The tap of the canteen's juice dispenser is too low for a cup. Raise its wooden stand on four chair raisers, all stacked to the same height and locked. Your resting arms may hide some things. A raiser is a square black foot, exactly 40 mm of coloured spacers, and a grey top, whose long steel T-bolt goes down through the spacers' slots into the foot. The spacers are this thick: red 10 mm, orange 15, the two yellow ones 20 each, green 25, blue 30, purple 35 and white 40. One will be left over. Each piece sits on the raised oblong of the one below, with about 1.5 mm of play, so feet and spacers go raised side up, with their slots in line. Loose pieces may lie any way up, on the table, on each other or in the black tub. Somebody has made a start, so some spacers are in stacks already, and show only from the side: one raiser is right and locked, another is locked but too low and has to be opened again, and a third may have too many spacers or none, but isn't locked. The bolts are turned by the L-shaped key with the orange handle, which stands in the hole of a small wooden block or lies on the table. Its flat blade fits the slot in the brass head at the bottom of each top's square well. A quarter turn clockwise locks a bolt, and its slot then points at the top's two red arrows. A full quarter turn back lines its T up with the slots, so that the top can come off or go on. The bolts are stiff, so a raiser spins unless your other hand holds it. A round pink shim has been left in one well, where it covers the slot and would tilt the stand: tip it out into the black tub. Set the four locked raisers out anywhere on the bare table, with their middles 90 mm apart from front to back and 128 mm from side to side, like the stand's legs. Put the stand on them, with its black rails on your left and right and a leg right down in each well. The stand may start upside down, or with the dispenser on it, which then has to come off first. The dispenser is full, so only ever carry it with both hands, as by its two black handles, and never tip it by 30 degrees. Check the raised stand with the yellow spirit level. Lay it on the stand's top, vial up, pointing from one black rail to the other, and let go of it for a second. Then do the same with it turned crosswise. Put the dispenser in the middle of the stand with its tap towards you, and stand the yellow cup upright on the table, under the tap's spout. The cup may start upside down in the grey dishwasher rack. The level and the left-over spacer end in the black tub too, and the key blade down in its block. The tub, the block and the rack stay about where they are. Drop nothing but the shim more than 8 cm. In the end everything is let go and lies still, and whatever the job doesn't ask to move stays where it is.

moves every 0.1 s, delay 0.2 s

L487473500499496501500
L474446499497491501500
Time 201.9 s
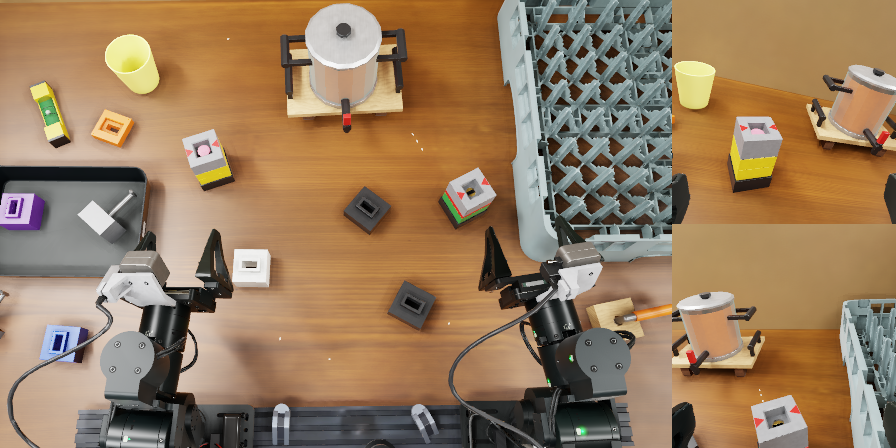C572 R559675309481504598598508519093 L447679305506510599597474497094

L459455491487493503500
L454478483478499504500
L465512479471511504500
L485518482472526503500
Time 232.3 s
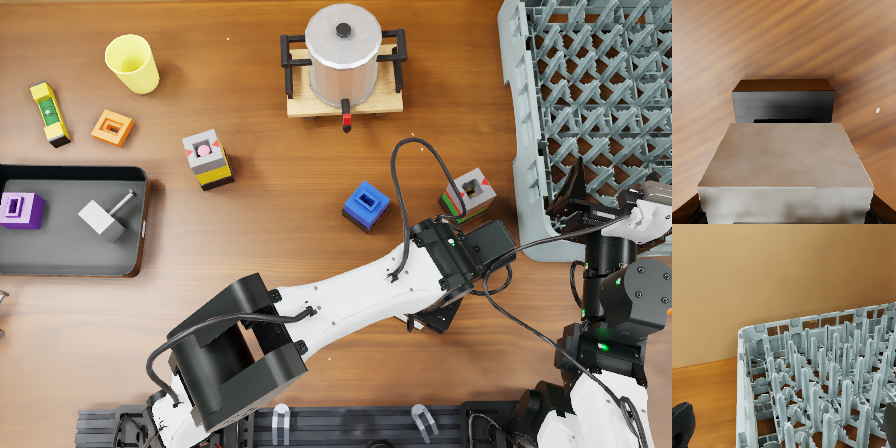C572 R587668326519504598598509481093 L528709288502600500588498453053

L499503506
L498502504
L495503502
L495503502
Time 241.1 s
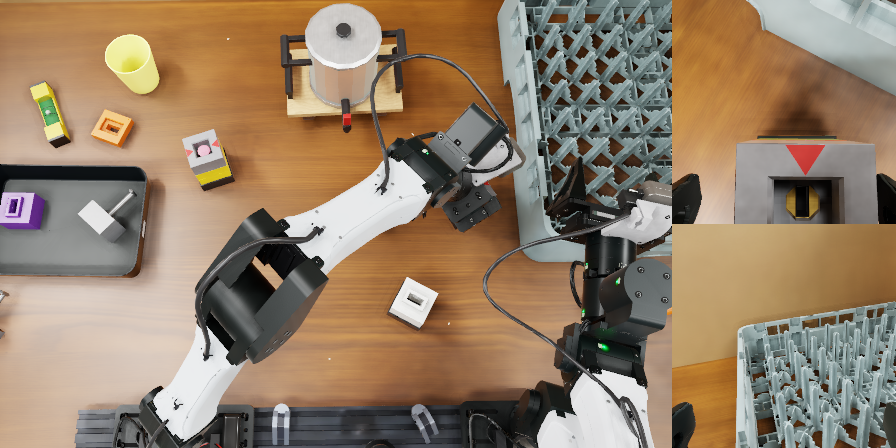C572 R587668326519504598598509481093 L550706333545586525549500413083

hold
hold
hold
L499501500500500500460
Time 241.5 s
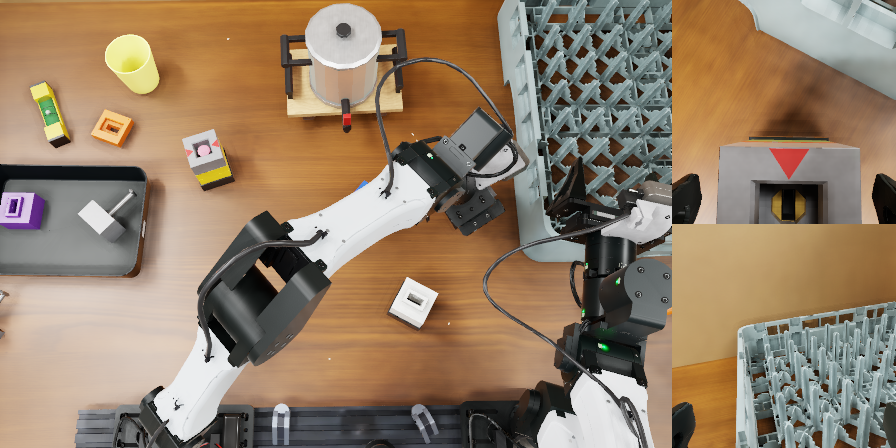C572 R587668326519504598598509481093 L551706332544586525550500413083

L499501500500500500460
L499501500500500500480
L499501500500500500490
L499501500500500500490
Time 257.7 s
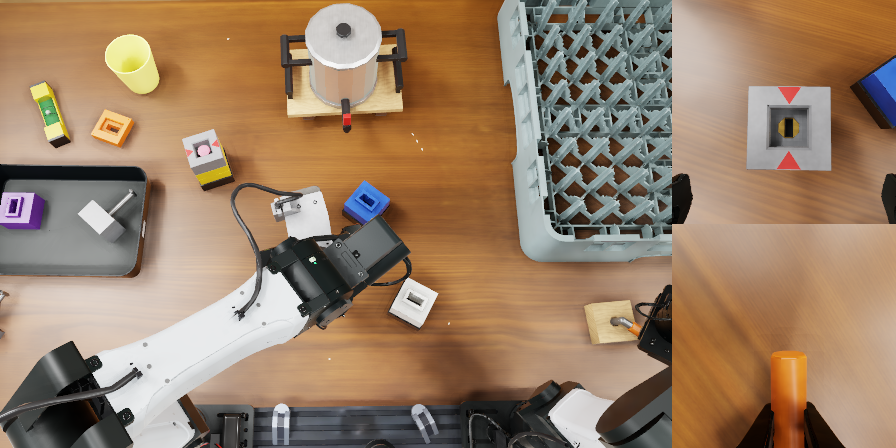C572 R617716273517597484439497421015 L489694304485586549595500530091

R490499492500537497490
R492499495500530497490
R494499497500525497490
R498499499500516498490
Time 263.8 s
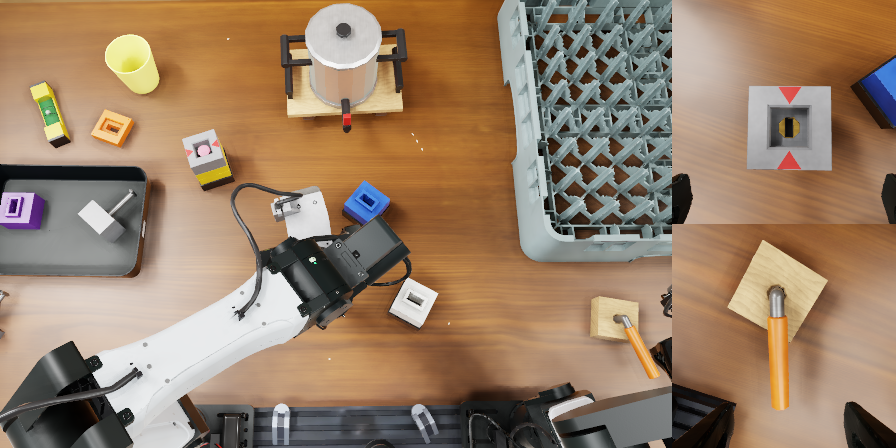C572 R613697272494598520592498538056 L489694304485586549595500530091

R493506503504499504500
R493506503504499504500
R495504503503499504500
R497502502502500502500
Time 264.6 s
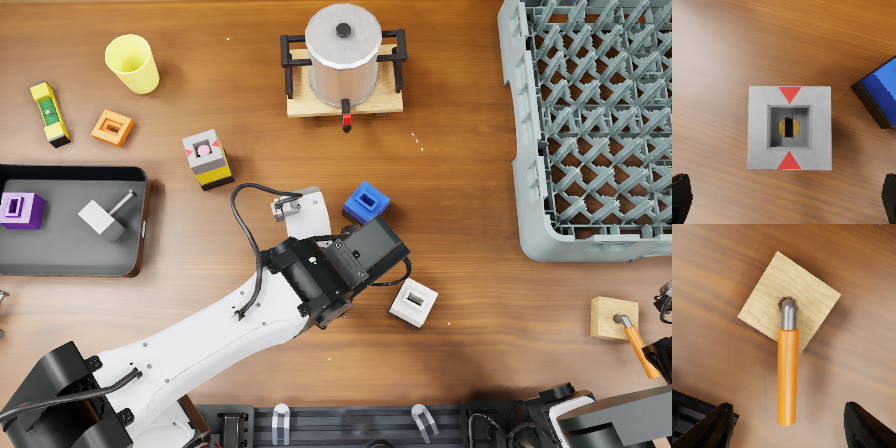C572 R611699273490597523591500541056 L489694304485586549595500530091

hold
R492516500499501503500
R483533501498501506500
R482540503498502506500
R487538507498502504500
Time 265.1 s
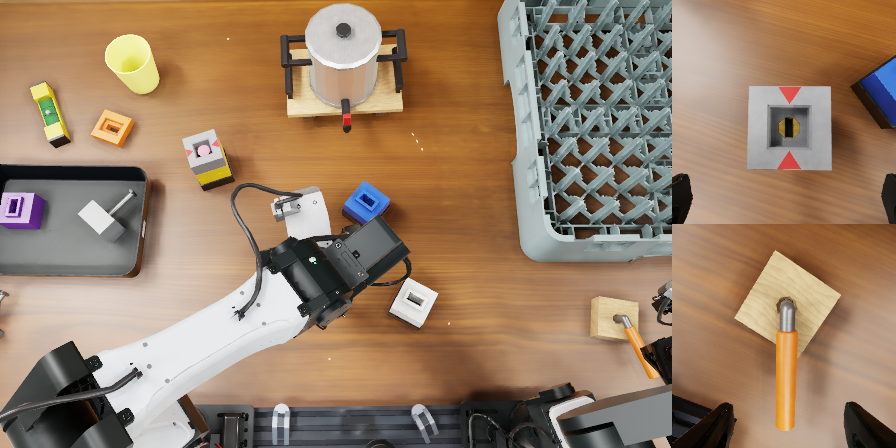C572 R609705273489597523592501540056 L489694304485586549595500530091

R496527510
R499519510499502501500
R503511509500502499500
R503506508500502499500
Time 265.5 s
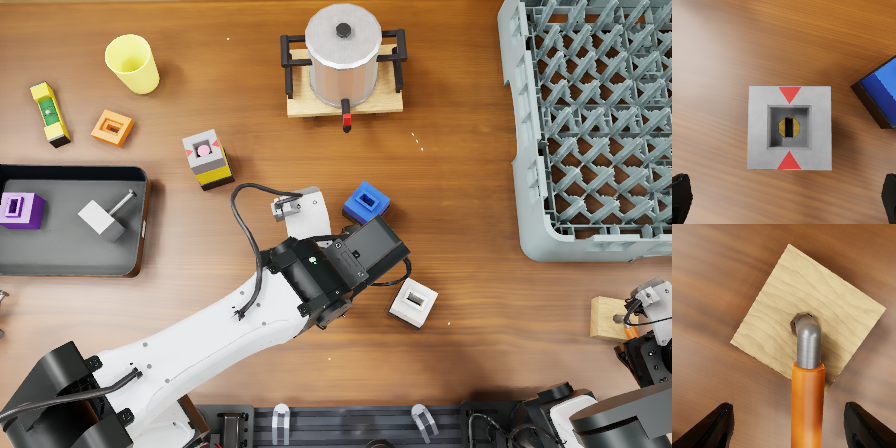C572 R609714275489597523592501539056 L489694304485586549595500530091

R501503505
R499503503
R498502502
R498502502
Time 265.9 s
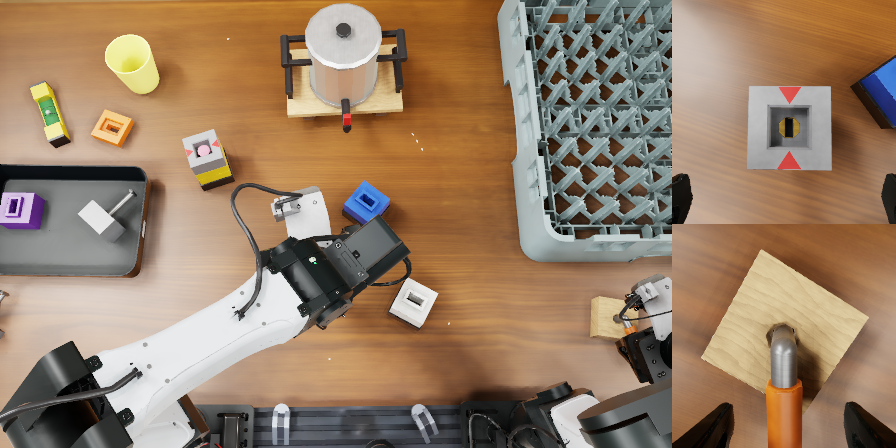C572 R610715276491597524593499538056 L489694304485586549595500530091

R498502502
R498501502
R498501502
hold
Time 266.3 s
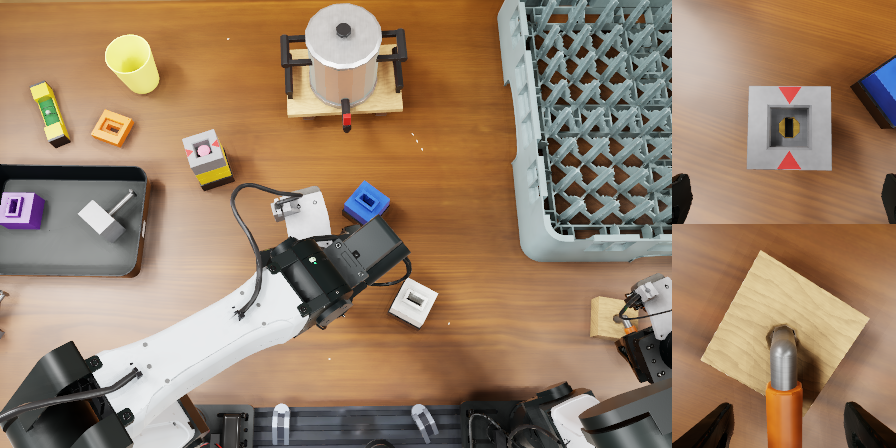C572 R610715276490597524593500538056 L489694304485586549595500530091

hold
hold
hold
R501500500500500499460
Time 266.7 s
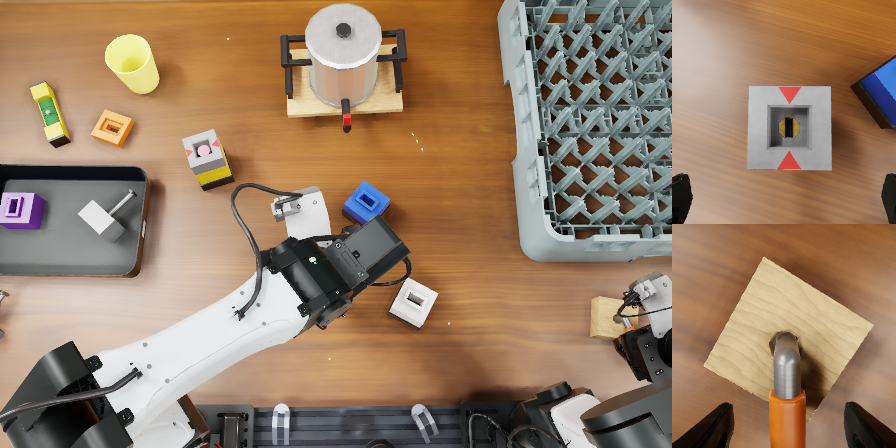C572 R609715277490597523593501537056 L489694304485586549595500530091

R501500499500500499460
R501500499500500499473
R500500499500500500491
R500500499500500500493
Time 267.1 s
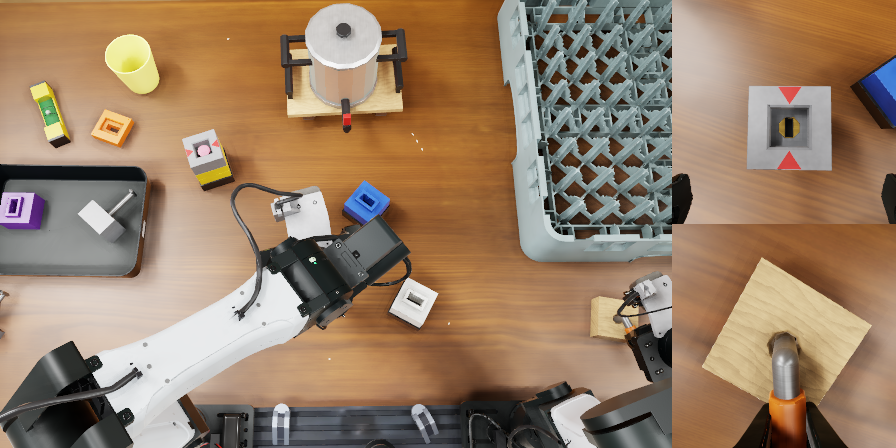C572 R609715277490597524593500537015 L489694304485586549595500530091

R500500499500500500493
R500500499500500500493
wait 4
R503497501501500498490 L496481504500505495490
R505493502502499496490 L491462508501510491490
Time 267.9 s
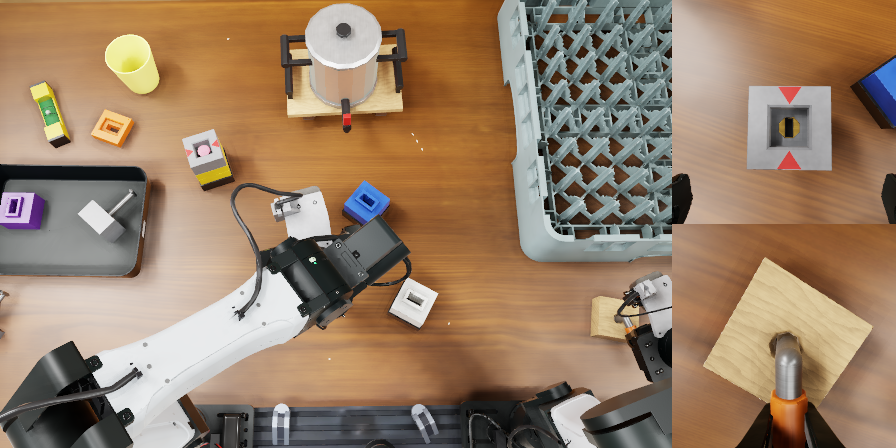C572 R609715277490597524593500537015 L489694304485586549595500530091

R507487503502499496490 L489447510500520488495
R508481504502499496490 L491443508497529489500
R509473505502500495490 L497446507494536491500
R511466506503500495490 L502449505493540492500
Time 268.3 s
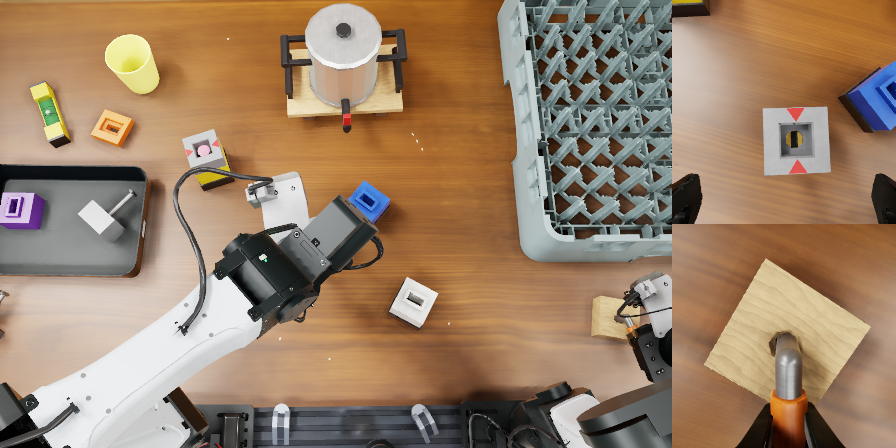C572 R609714277491597524593500538015 L482679307502587549598488517082

R511467505502500495490 L504453503492543492500
R509471504502500496490 L506454503492544490500
R510474505502500496490 L505460498492545488500
R513474506503500494490 L504467491491545487500
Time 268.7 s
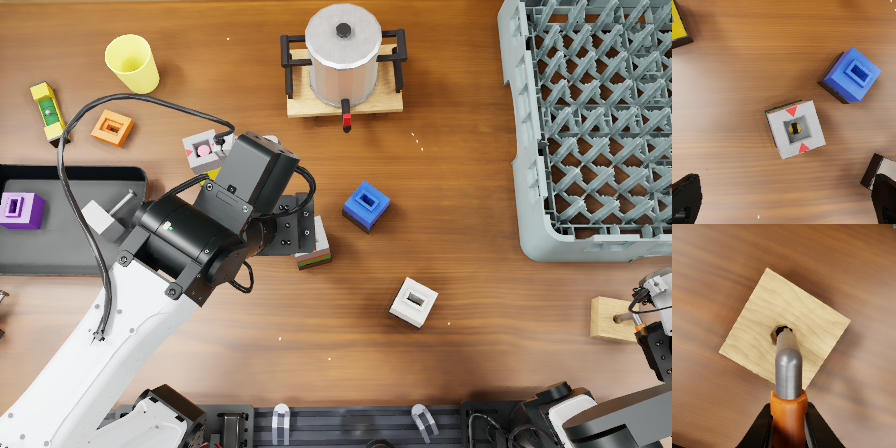C572 R609706277491597524593500538015 L477664308522591534597481487082

R512458509504499492490 L503491482498543484500
R508442510504497492490 L503511480506541481500
R485439516504495493490 L503538479513535480500
R461445522504494495490 L503550484520529479500
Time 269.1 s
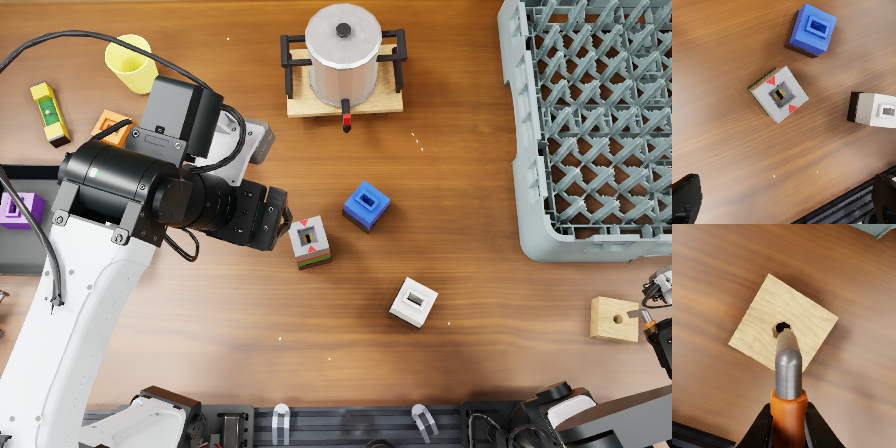C572 R609695278493597524592497539015 L474665304543589518584469456082

R438469526502495499490 L504554489523525477500
R432488528502499501490 L504553492522523477500
R429498528499505503490 L505550493522522476500
R428502525496510506490 L506548493522522475500
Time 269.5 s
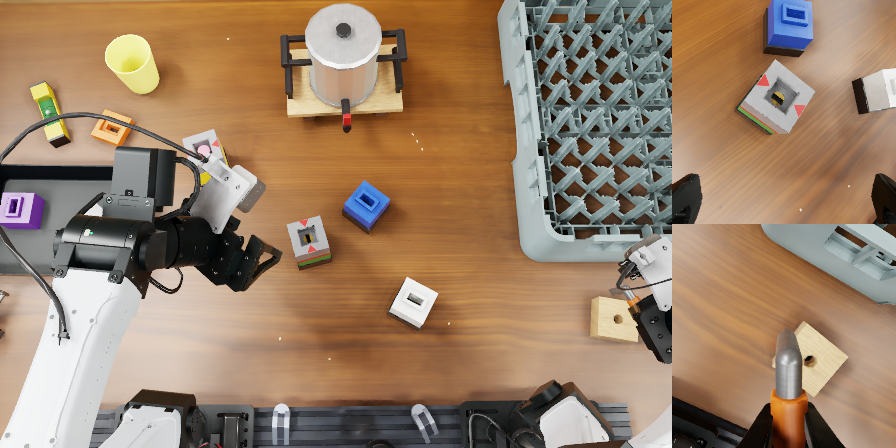C572 R591685285492596526585493553015 L472684303560575527569468436082

R433500528497515504490 L507543493524522474500
R435500529496519503490 L507539494526522473500
R436500529496521502490 L506525498529520475500
R437496533498522501490 L505516502532519478500
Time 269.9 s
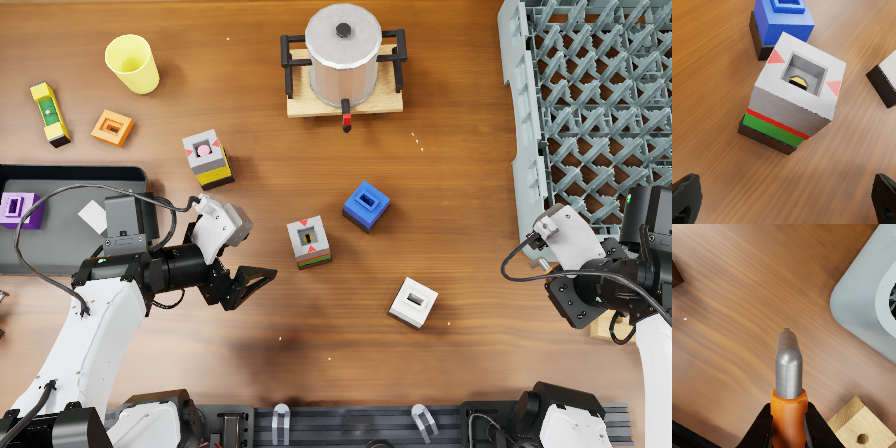C572 R565687294487597522582498557015 L470704304578554531551472419082

R435490534502521500490 L505500504533516483500
R431487532505519501490 L504491505532514486500
R428488522505517501490 L503485507526509490500
R426489515505516502490 L501486509519505493500
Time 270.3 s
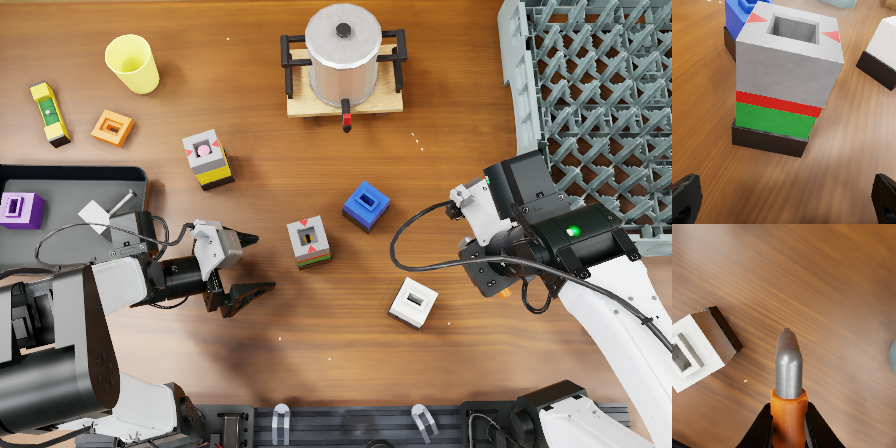C572 R538688301490598518587500549015 L471711303590533528533490406082

R425489511505515502490 L500488507511502494500
R423489510505515503490 L499490506507501495500
R423489509505514503490 L499491506505501495500
R424490508505514504490 L499492506504500496500
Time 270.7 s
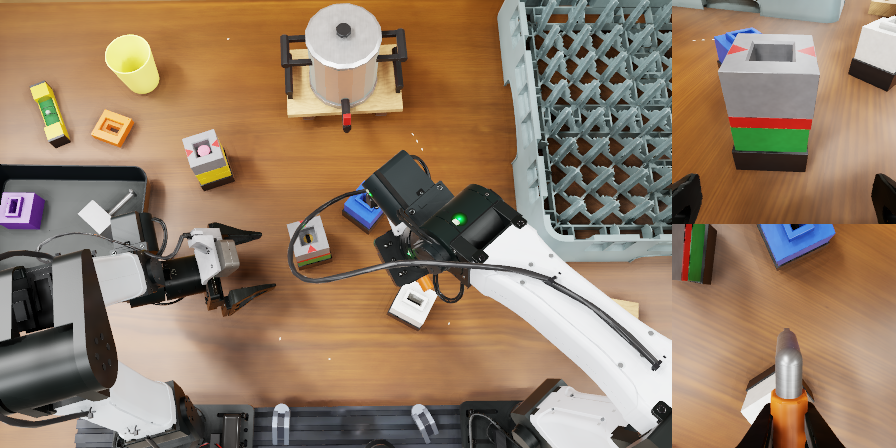C572 R512688302492598519590499544015 L471709304592528528530499405082

R437493506504513502490 L499494505503500496500
R449496504503512501490 L500496502
R470501505504510502490 L500498502
R484505506505509503490
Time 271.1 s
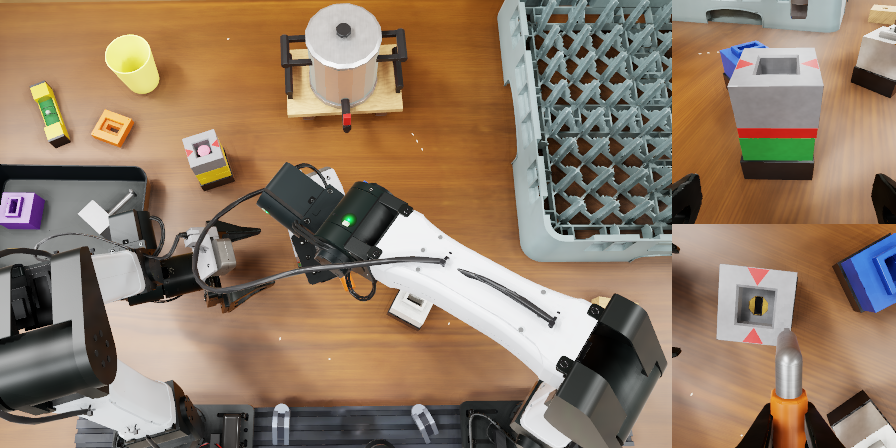C572 R493689301493598520593499536015 L471708305593524529529500404082

R493501507505506503490
R498501503503504500490
R499500502502502499490
R499499502502502499490
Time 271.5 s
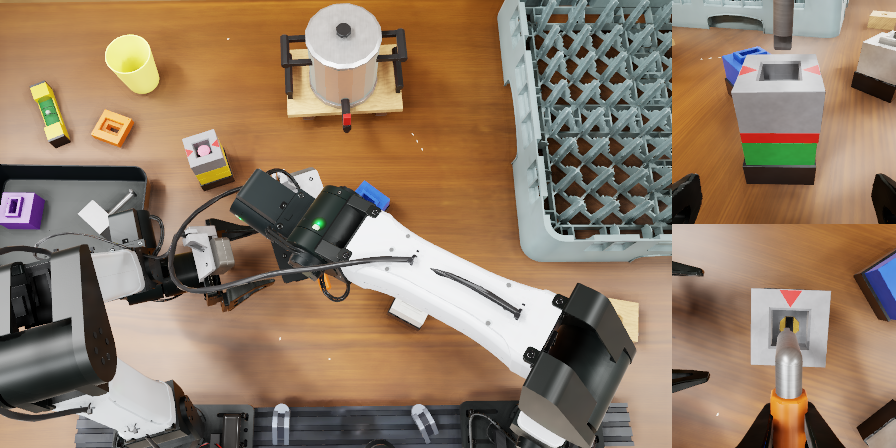C572 R490690302491597522595501532015 L471707305593523529529500404082

R498499502503502499490
R498499502503501499490
R498499502
R499499502
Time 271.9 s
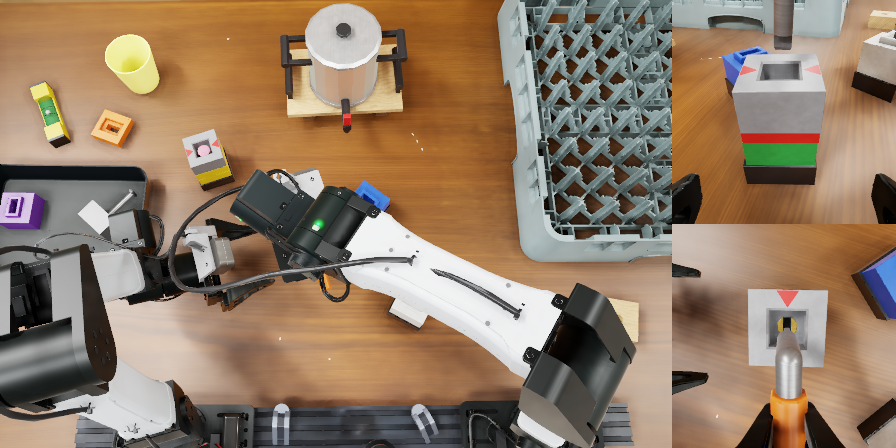C572 R490690303492597523595500530015 L471707305593523529529501404082

R499499502
R498499501
R498499501
R498499500
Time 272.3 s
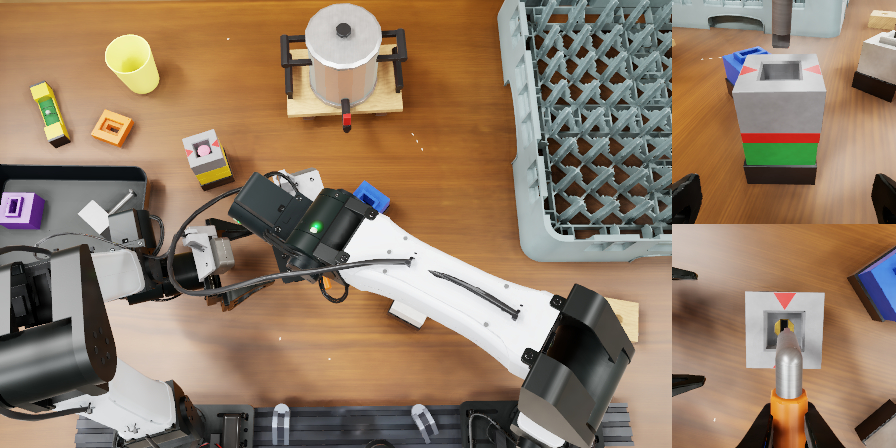C572 R490690303493597525595499530015 L471707305593523529529501404082

R498498501
R498498501
R498498501 L514507495496502500500
R498498501 L529513491493504500500
R498498501 L537516489486503498500
R499498500 L536517492480501497500
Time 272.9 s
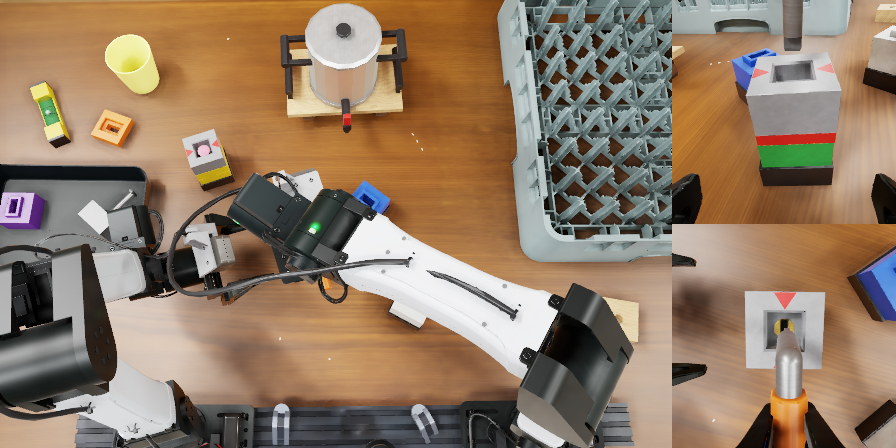C572 R490690303493597525595499530015 L475708308593523529526513404082

R499499500 L526513499480497497500
L520510501482496498500
L513507500485495499500
L509504499489496500500
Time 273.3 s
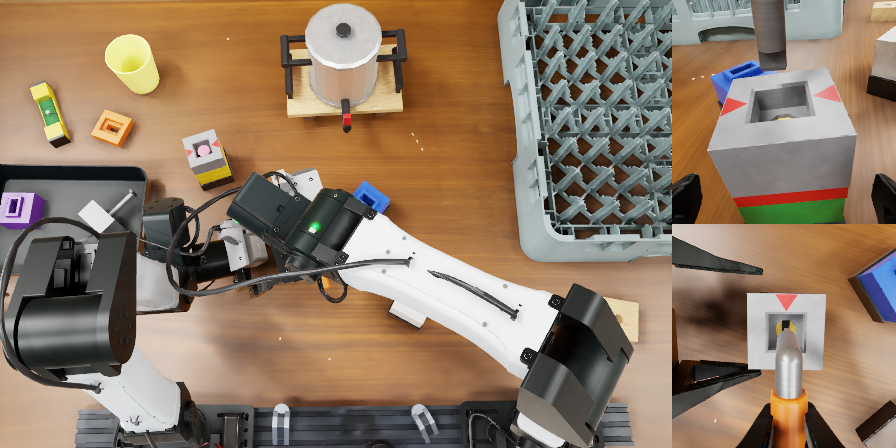C572 R490690303493597525595499530015 L484710311594522527526508404082

L505505496492497500500
L504506494494498500500
L503507491494499500500
L504507490494500501500
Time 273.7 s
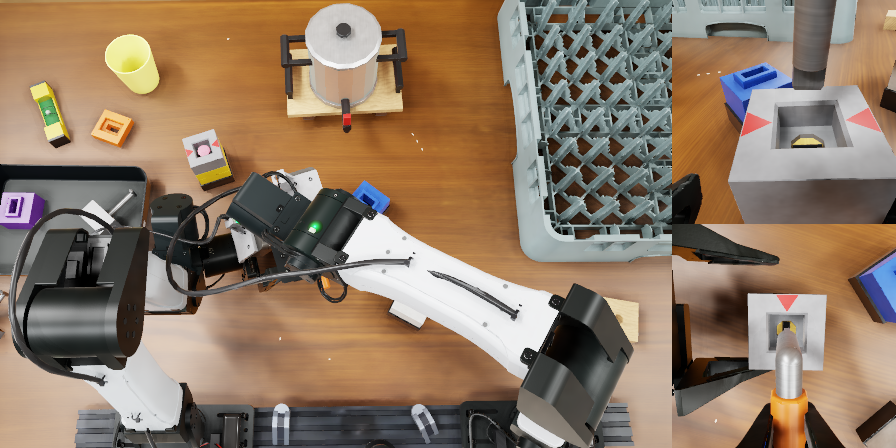C572 R490690303493597525595499530015 L484709313593522530530505405082

L504506490496501501500
L504505491496501501500
L502503493
L501502496
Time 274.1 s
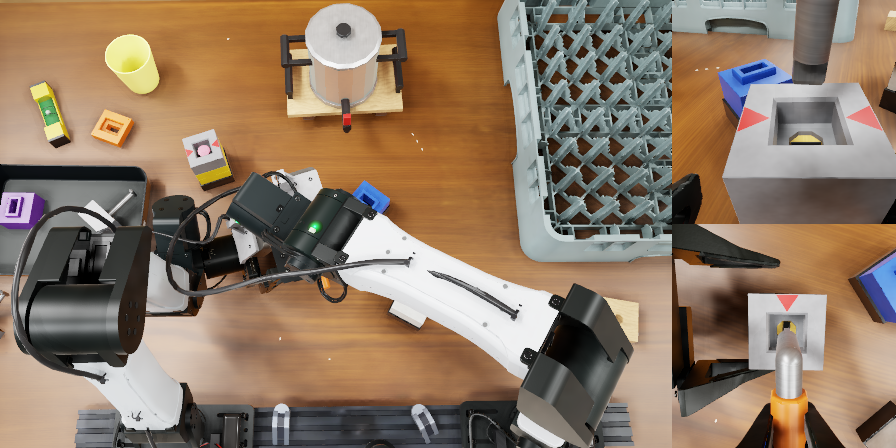C572 R490690303493597525595499530015 L485711312593524529529500404082

L501500498
hold
hold
hold
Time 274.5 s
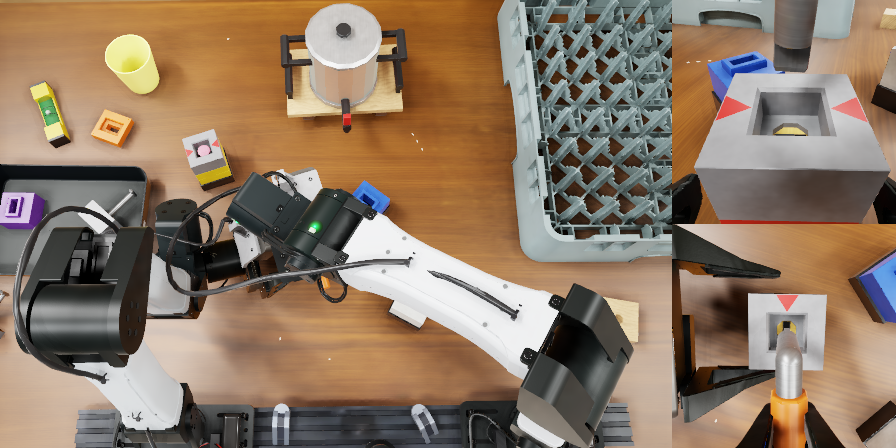C572 R490690303493597525595499530015 L485711311593525528529499404082

hold
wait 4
L500499500501500500460
L500499500501500500460
L500500500500500500480
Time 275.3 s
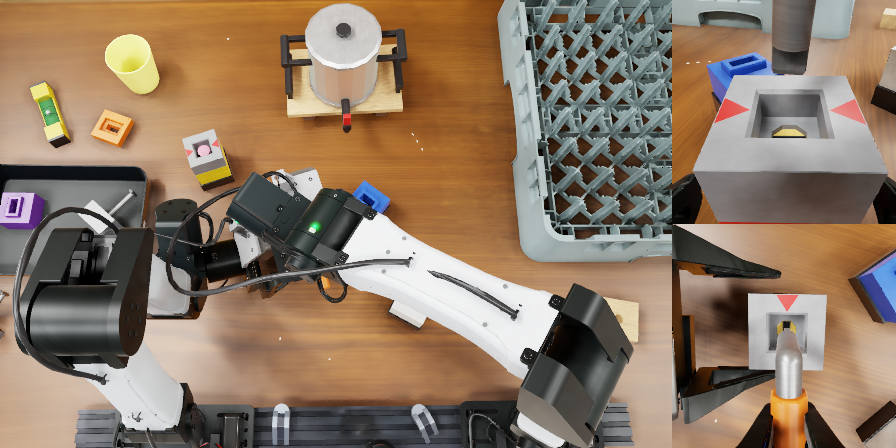C572 R490690303493597525595499530015 L485711311593524528529499404062

L500499500500500500490
L500500500500500500490
L500499500501500500490
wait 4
R502506499499501500490 L500501500
R504511498 L500502500
R504515498499503500490 L500502500
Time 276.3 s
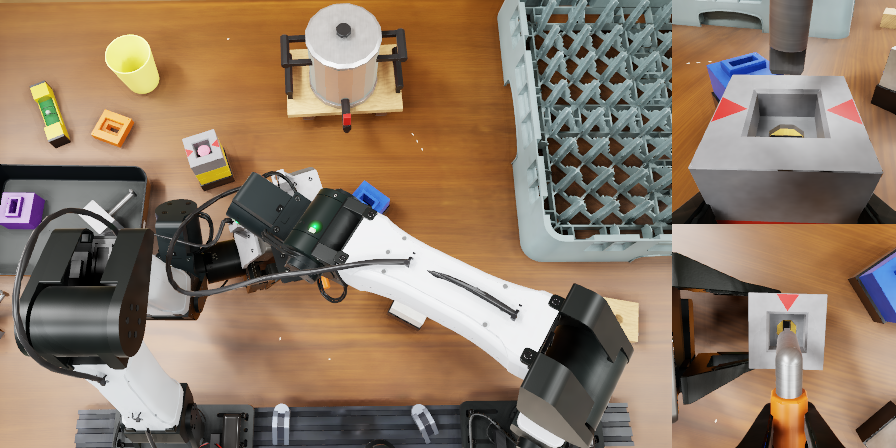C572 R490690303492596525595500530015 L485711311593525529530500404053

R507520496499503499490 L500502500
R507518496499503499490 L500502500
R508515496498502499490 L500502500
R507511496 L500502500
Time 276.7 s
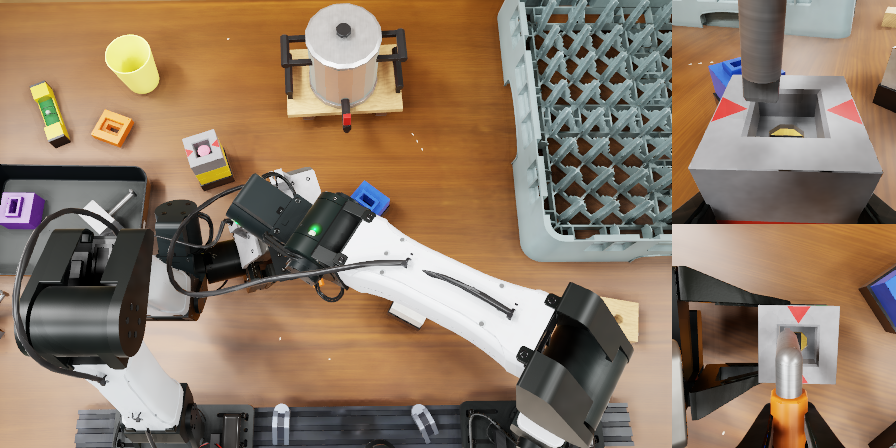C572 R488693304489596527596503529015 L485711311592525529530501405053

R507509496 L500502500
R508509496 L500502500
R508509496499502498490 L500502500
R508509496499502498490 L500502500
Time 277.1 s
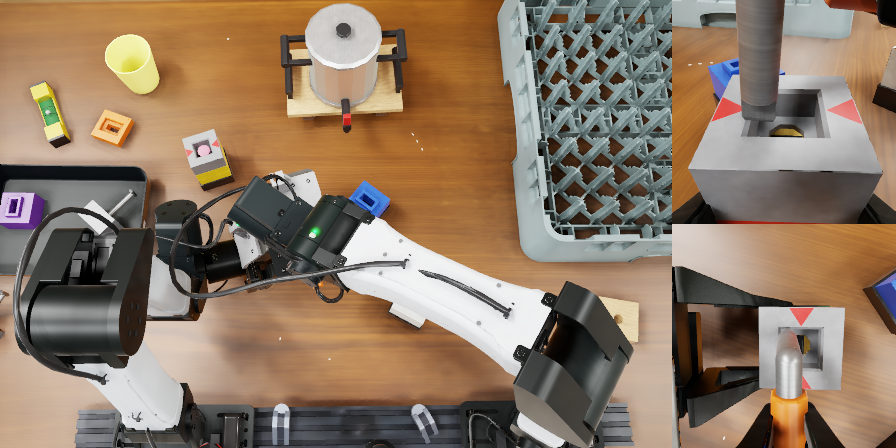C572 R487693304488596527596503529015 L485711311593524529529501404053

R509509496498502498490 L500502501
R507505497 L499502501
R505502499 L499502501
R503499500 L499502501
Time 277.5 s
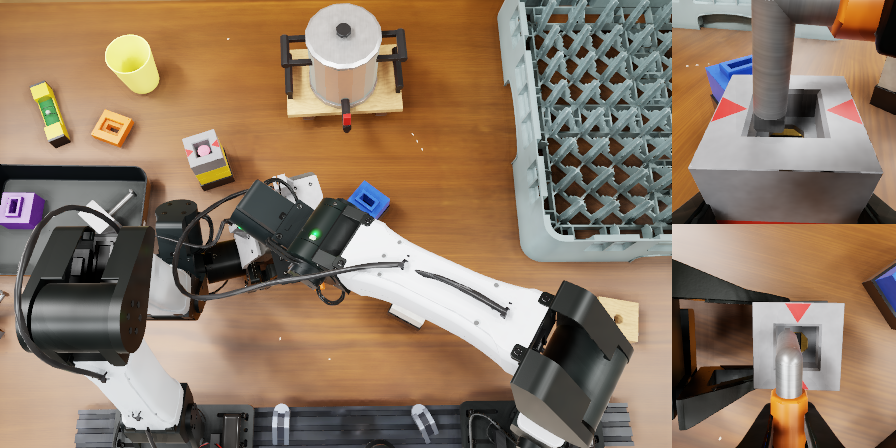C572 R489696303490596526596502528015 L486711311593524528529500404053

R502498500 L499502501
R501497501 L499502501
R501497501 L499502501
R501497501 L499502501
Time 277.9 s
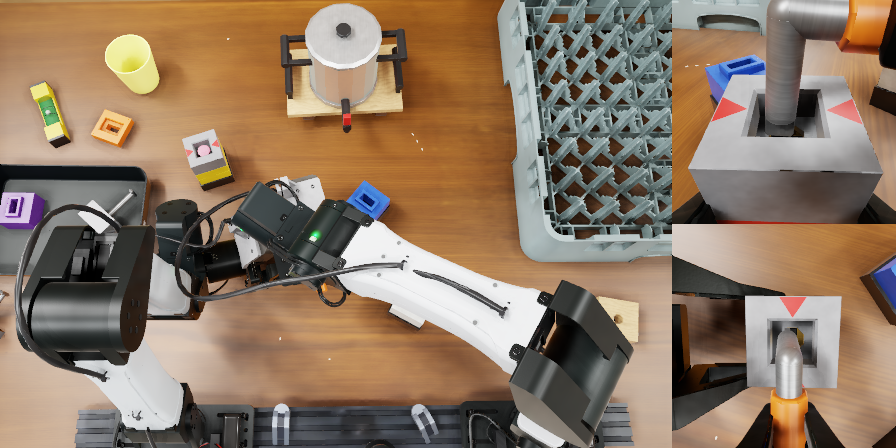C572 R489696303491596526596502528015 L486711311593523528529500404053

R501497501
R500497500
R500498500
hold
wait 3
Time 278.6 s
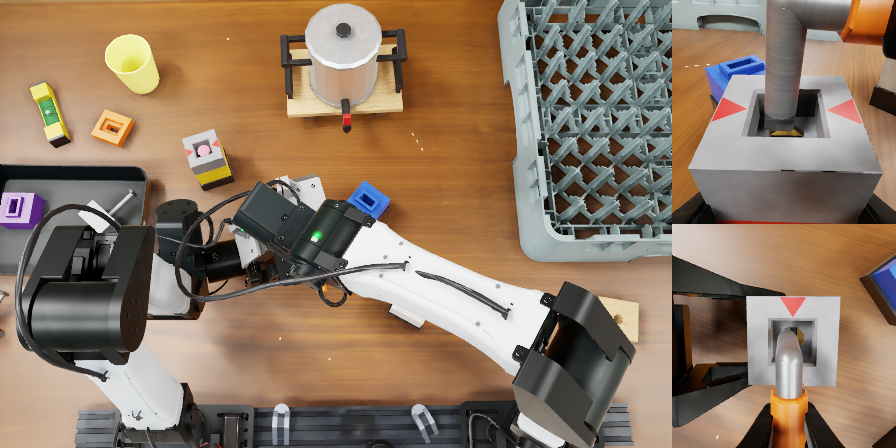C572 R489696303490596526596502528015 L486711311593523528529500404053

R500501501497501498490
R500501502494502497490
R499504503495502497490
R495508505497502499490
R497514503497501497490
R497515503497501497490
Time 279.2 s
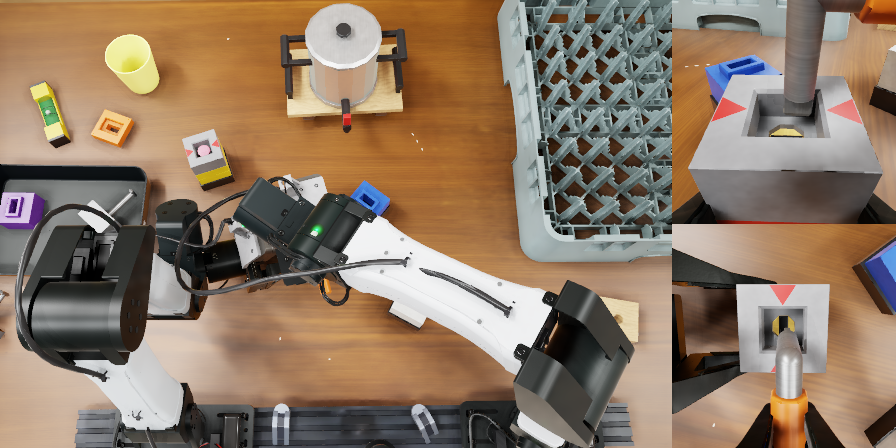C572 R491695302493597522596501527015 L486711311593523528528500404053

R497514503497501497490
R497512503497501497490
R497510504498501498490
R497508504
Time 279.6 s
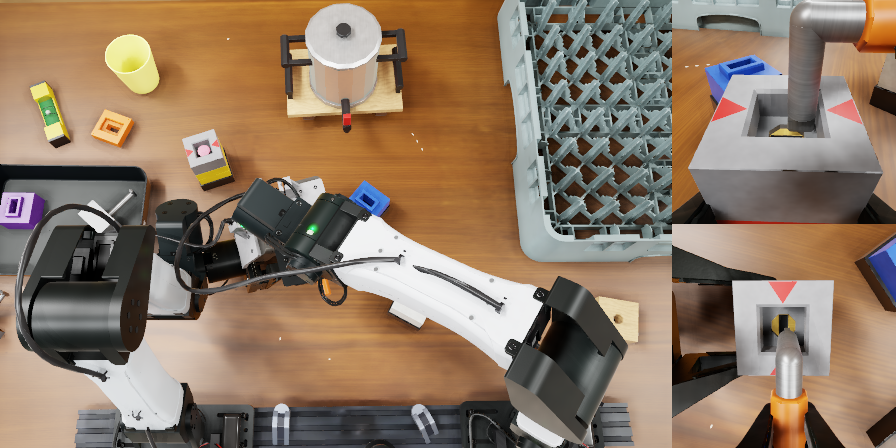C572 R491697302494598520596500527015 L486711311593523528528500404053

R497508504
R497508504
R498508504
R499508502
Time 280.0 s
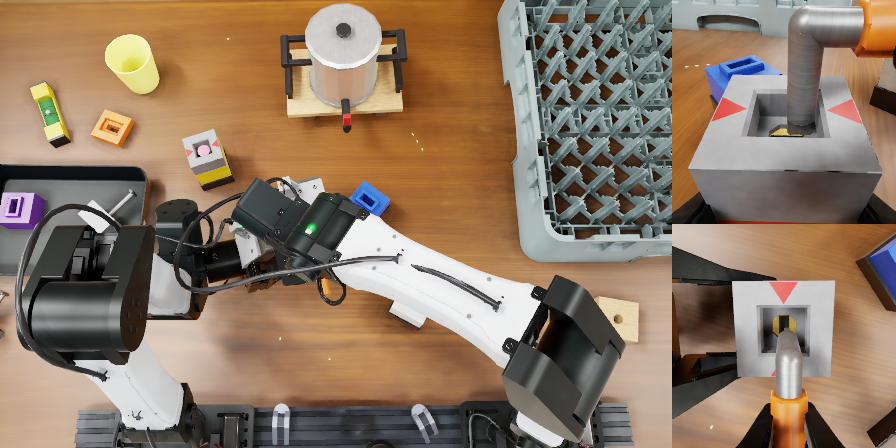C572 R490697303495598520597500526015 L486711311593523528528500404053

R500505500
hold
hold
hold
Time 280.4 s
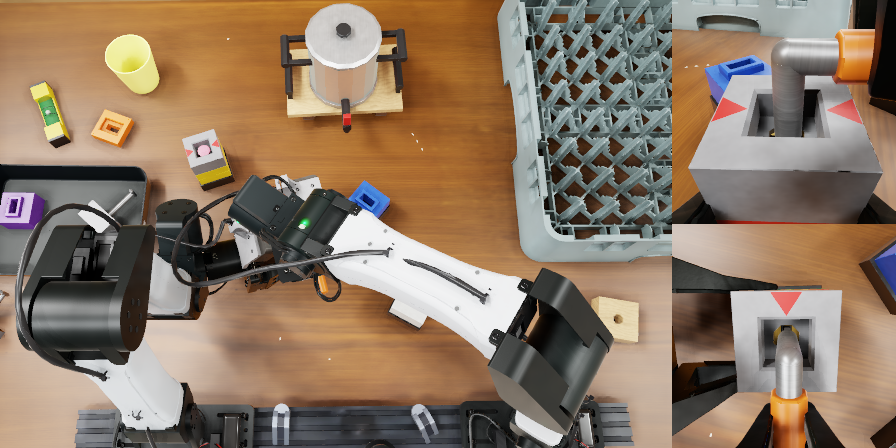C572 R490699303496598519597499526015 L486711311593523528528500404053

R505500500500493500490
R509500501501486501490
R512501502501475500490
R513501502501468500490
R513500504502463498490
R512500506502461498490
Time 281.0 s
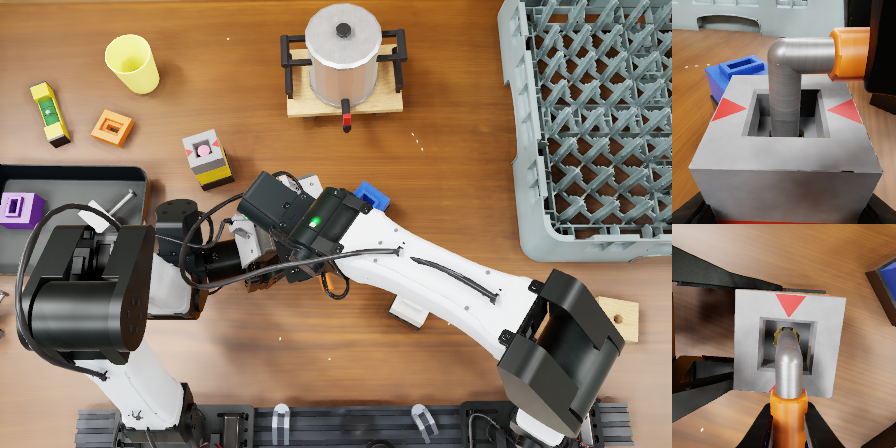C572 R491699304490598518591502541015 L486711311593523528528500404053

R511500508503459498490
R510500509504458498490
R509500510505457499490
R508500511505457499490
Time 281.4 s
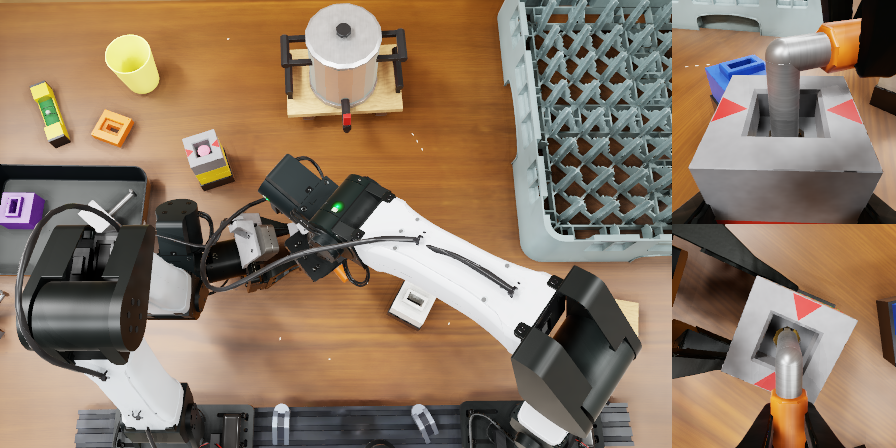C572 R493699306484598512571503570015 L486711311593523528529500404053

R506500512505457499490
R504500513505457499490
R502499514505457499490
R500499515505457500490
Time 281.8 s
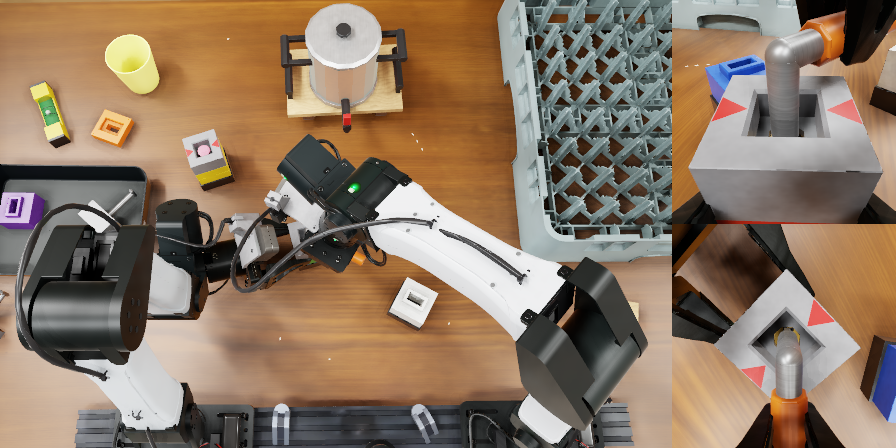C572 R495699308479598505540503592015 L486711311593523528529500404053

R499499516505457500490
R497499516506457501490
R496499515506457501490
R495499515506457502490
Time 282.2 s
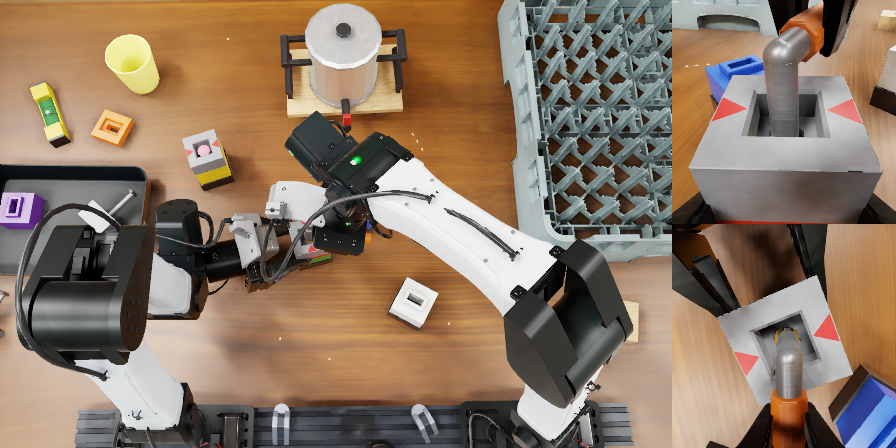C572 R495699311479598497502504600015 L486711311593523528529500404053

R495499513505460502490
R496499511505463502490
R498499507504470502490
R500499503504475502490
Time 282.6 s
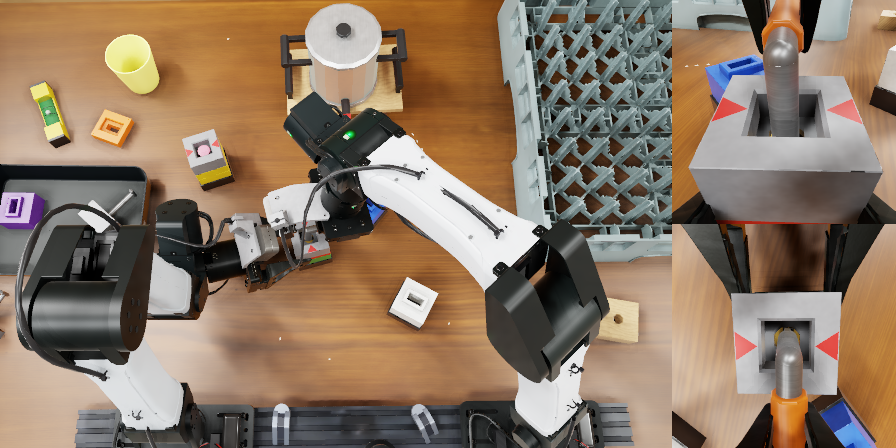C572 R495699314481598490466503594015 L486711311593523528529500404053

R500499502503483502490
R499499502503487501490
R499499502503489501490
R499498502503490501490
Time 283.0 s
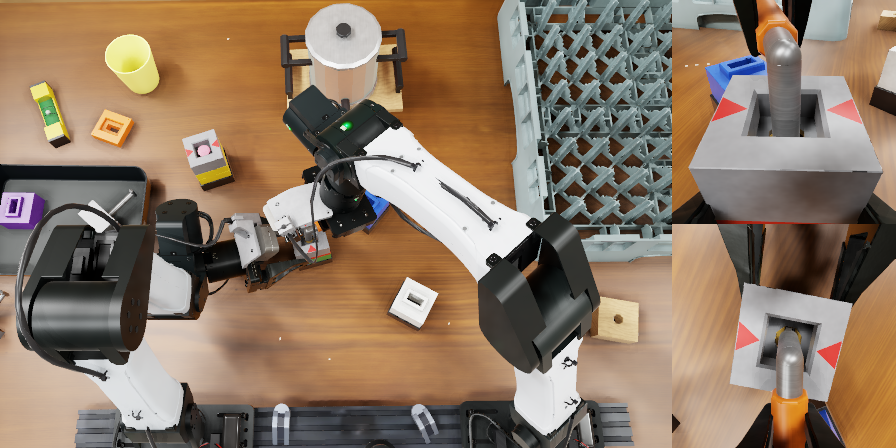C572 R494699314481598489455501589015 L486711311593523528529499404053

R500499502503490501490
R500499502503490501490
R500499502502491501490
R500499502502492501490
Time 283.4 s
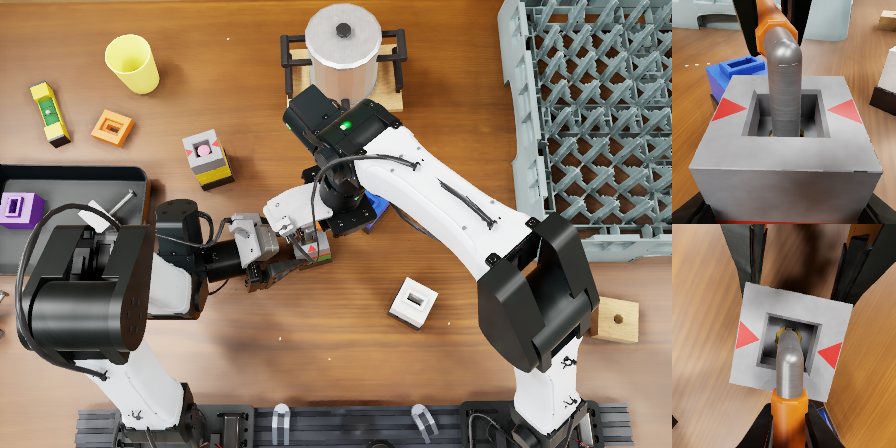C572 R494699315481598489453501588015 L486711311593523528529499404053

R500499501502494500490
R500499501502495500490
R500499501502497500490
hold
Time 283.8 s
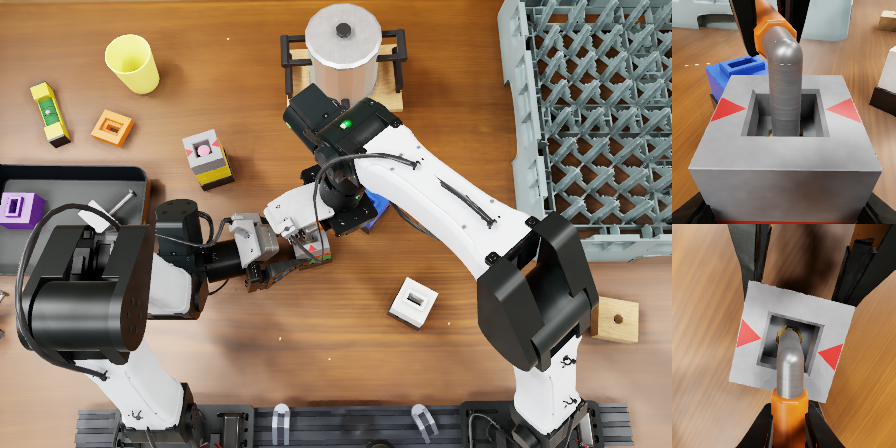C572 R494699315481597489449500586015 L486711311593523528529499404053

hold
R501499497501506499490
R502500494501514498490
R504500494500518497490
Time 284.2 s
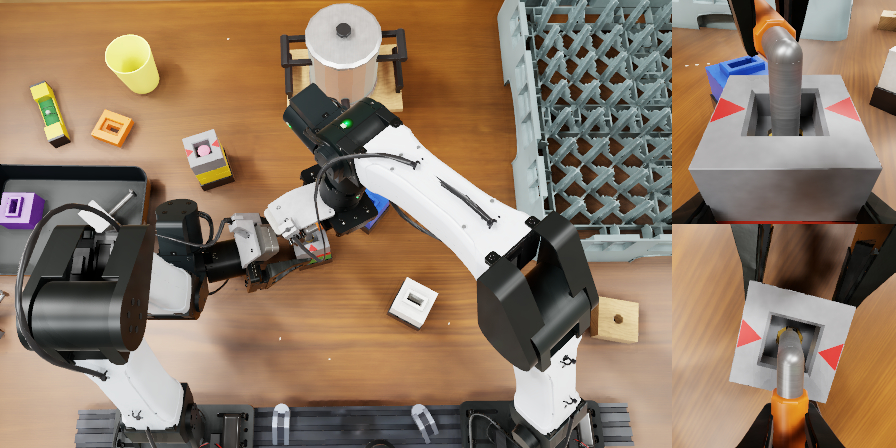C572 R494699315481597489448499585015 L486711311593523528529499404053

R503499495501521497490
R501492498502517498490
R499486501504515500490
R498477502504513501490
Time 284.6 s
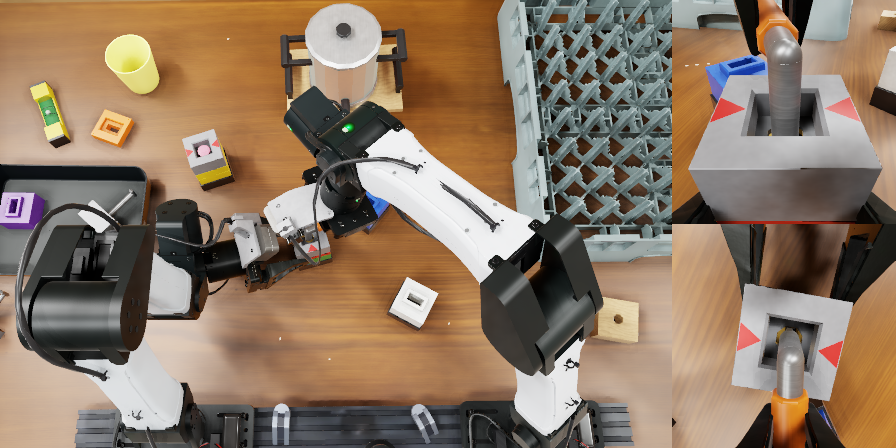C572 R495699314481598491455500589015 L486711311593523528529499404053

R498468503503513501490
R498462503503512501490 L500500500500500500530
R497457504502512502490 L499501500499499501530
R501464499501512503490 L500499499499500500518
